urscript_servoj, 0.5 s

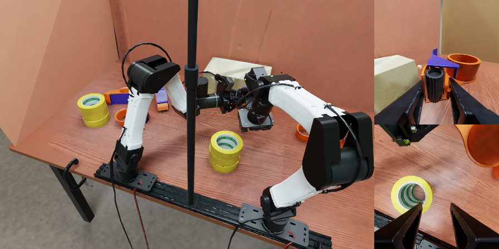R joints 33 72 60 -59 3 4, 235 -116 177, 31 13 -94, 45 -89 3, 50. L joints -27 113 46 66 32 1, 398 -53 187, 51 -86 0, -86 -51 -1, 41. Camera -396 -123 733, 70 26 -67, 35 -94 0
servoj([0.5722, 1.2524, 1.0535, -1.0326, 0.0501, 0.0642]) # right
rq_move(129) # right
servoj([-0.4678, 1.9756, 0.8111, 1.1581, 0.5621, 0.0184]) # left
rq_move(152) # left

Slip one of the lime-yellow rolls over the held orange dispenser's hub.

servoj([0.6128, 1.1791, 0.9043, -0.9087, 0.0472, 0.0811]) # right
rq_move(126) # right
rq_move(255) # left
